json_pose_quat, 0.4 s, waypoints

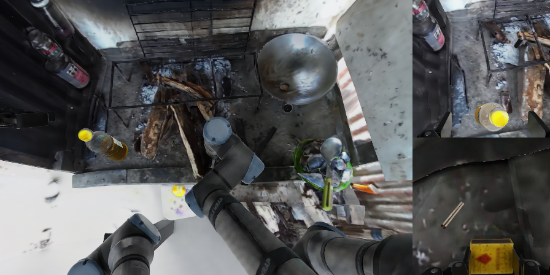R 405 -59 29, -1 0 -100, -99 16 1, 48. L 405 373 410, 47 -2 -88, -5 -100 0, 88. Camera 239 -52 813, 29 4 -95, 5 -100 -3
{"right": {"position": [0.405, -0.059, 0.029], "rotation": [0.003, 0.650, -0.760, -0.001], "gripper": 0.048}, "left": {"position": [0.405, 0.373, 0.410], "rotation": [0.005, 0.970, -0.024, 0.242], "gripper": 0.088}}

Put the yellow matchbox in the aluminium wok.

{"right": {"position": [0.408, -0.061, 0.089], "rotation": [0.003, 0.655, -0.755, -0.001], "gripper": 0.047}}
